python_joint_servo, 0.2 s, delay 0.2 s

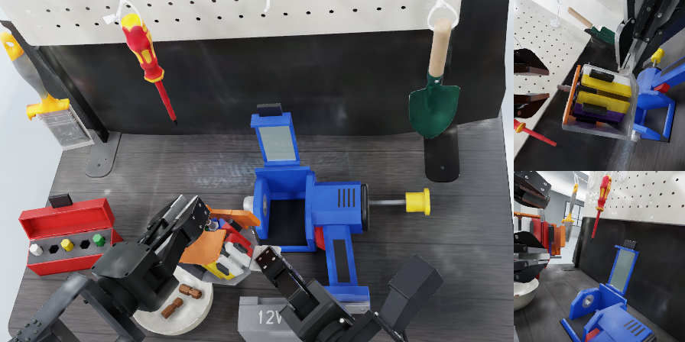R joints -22 -44 77 -96 -122 -20 16, 429 -48 165, 72 67 -18, 1 -27 -96, 7. L joints -20 42 -72 -109 -115 23 -33, 453 39 249, 89 -40 -20, 26 83 -50, 22. Camera 154 -200 856, 49 23 -84, 12 -97 -19
right.servo_j([-0.377, -0.772, 1.340, -1.673, -2.130, -0.343, 0.288])
right.gripper.move(0.007)
left.servo_j([-0.350, 0.736, -1.249, -1.894, -2.013, 0.397, -0.570])
left.gripper.move(0.022)

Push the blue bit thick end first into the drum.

right.gripper.move(0.000)
left.servo_j([-0.367, 0.697, -1.185, -2.008, -1.791, 0.329, -0.795])
